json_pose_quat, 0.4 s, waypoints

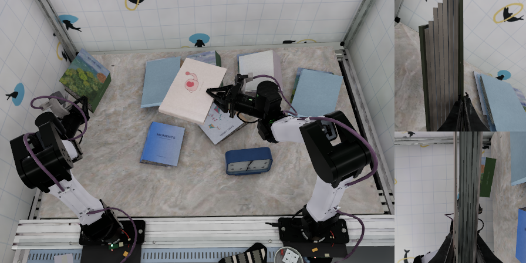R 378 -10 199, 42 91 -3, -3 -2 -100, 15. L 420 428 129, 98 -18 -13, -6 -79 61, 2. Camera -172 -7 943, 49 5 -87, 0 -100 -5
{"right": {"position": [0.378, -0.010, 0.199], "rotation": [0.683, -0.699, 0.158, -0.142], "gripper": 0.015}, "left": {"position": [0.420, 0.428, 0.129], "rotation": [0.271, 0.729, 0.182, 0.601], "gripper": 0.002}}

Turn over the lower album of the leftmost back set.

{"right": {"position": [0.378, -0.010, 0.198], "rotation": [0.683, -0.699, 0.159, -0.141], "gripper": 0.000}, "left": {"position": [0.417, 0.435, 0.119], "rotation": [-0.026, 0.749, -0.184, 0.636], "gripper": 0.000}}
